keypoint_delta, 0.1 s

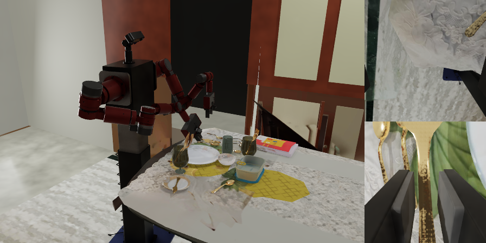R 106 802 1892, 47 84 26, -43 47 -77, 16. L 192 739 2178, 2 100 -1, -31 -1 -95, 78. Camera 859, 0 34 94, 100 0 0

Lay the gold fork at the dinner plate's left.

R502505500498503495503496505
